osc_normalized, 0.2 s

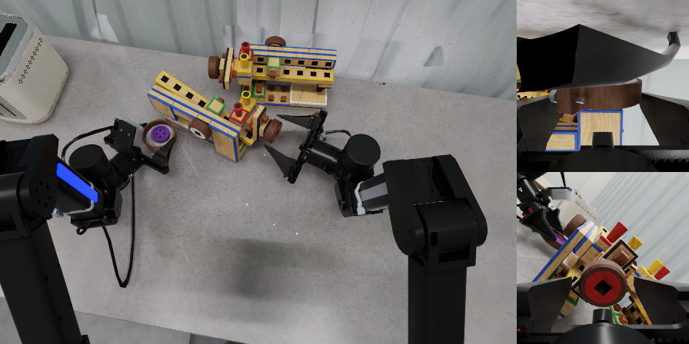R 477 -10 130, 42 91 0, 67 -31 67, 71. L 490 268 54, 87 -40 -28, 41 91 -2, 80. Camera 134 1 757, 37 3 -93, 8 -100 0

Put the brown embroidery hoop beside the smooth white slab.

[0.000, 0.000, 0.000, 0.000, 0.000, 0.000, -0.56, 0.000, 0.000, 0.003, 0.006, -0.005, 0.003, 0.16]
